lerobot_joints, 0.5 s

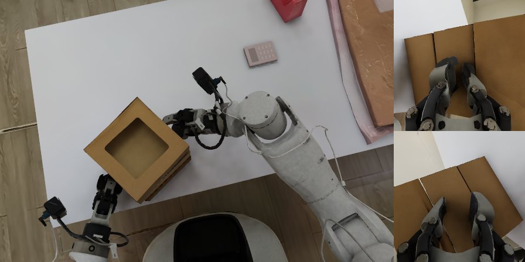R joints -59 -76 59 -87 1 37 53, 442 58 108, 21 83 -52, -24 -47 -85, 37. L joints 128 -89 -96 -125 13 -4 -23, 329 212 121, 92 -29 -25, 16 -31 94, 6. Camera 245 22 881, 21 -3 -98, -16 -99 0
{"right_j1.pos": -59.1, "right_j2.pos": -75.8, "right_j3.pos": 58.8, "right_j4.pos": -87.4, "right_j5.pos": 1.2, "right_j6.pos": 36.7, "right_j7.pos": 52.8, "right_grip.pos": 31, "left_j1.pos": 128.2, "left_j2.pos": -89.4, "left_j3.pos": -96.2, "left_j4.pos": -125.4, "left_j5.pos": 12.8, "left_j6.pos": -4.0, "left_j7.pos": -22.9, "left_grip.pos": 5}

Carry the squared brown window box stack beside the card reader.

{"right_j1.pos": -59.7, "right_j2.pos": -76.1, "right_j3.pos": 58.5, "right_j4.pos": -80.4, "right_j5.pos": 1.1, "right_j6.pos": 29.7, "right_j7.pos": 52.3, "right_grip.pos": 31, "left_j1.pos": 126.8, "left_j2.pos": -90.3, "left_j3.pos": -97.4, "left_j4.pos": -116.8, "left_j5.pos": 13.2, "left_j6.pos": -11.2, "left_j7.pos": -22.9, "left_grip.pos": 4}
